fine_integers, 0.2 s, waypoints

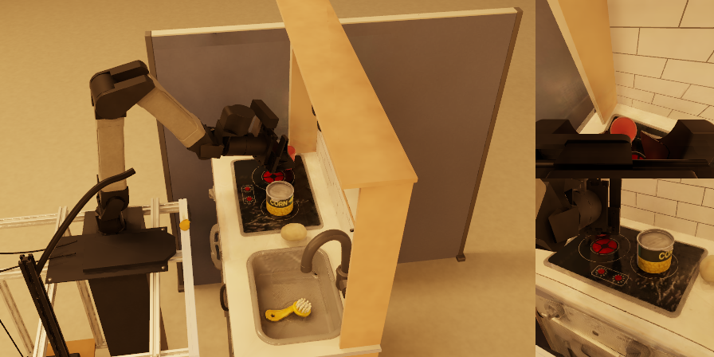R 440 113 101, 89 32 -34, 34 -94 0, 62. Camera 229 -1079 1074, 11 75 -65, 99 -14 0
44003,11287,10145,-23820,-4097,-16780,6227

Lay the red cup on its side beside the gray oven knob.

44436,11528,9635,-23795,-4028,-16833,6178
